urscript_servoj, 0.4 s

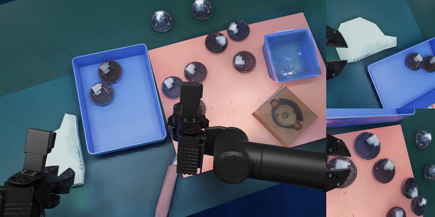R joints -49 -36 84 -117 -101 3 -83, 423 -48 38, 59 -3 -81, -4 -100 0, 25. L joints -36 104 -54 -158 129 28 56, 236 249 141, 33 -6 -94, -17 -98 0, 25. Camera 148 18 1046, 26 0 -97, 1 -100 0
servoj([-0.8632, -0.6224, 1.4731, -2.0353, -1.7698, 0.0505, -1.4491]) # right
rq_move(196) # right
servoj([-0.6307, 1.8080, -0.9400, -2.7511, 2.2532, 0.4915, 0.9714]) # left
rq_move(196) # left

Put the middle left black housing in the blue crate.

servoj([-0.9913, -0.6032, 1.4031, -2.0905, -1.9401, 0.1695, -1.5083]) # right
rq_move(255) # right
rq_move(194) # left
